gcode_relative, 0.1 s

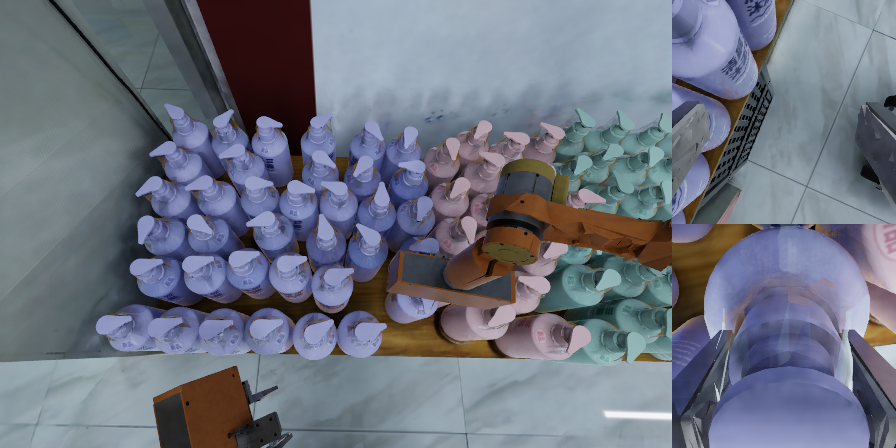R 525 -147 189, 0 0 -100, -21 -98 0, 32. L 359 101 250, 16 -44 -88, -94 -34 0, 53. Camera 445 24 750, 36 -3 -93, -4 -100 2

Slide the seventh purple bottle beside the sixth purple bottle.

T1 G91 G1 X-1.5 Y0.7 Z-0.2 A-0.1 B-0.6 C9.7 S21.2
T2 G91 G1 X0.0 Y0.0 Z0.0 A0.0 B0.0 C0.0 S52.2
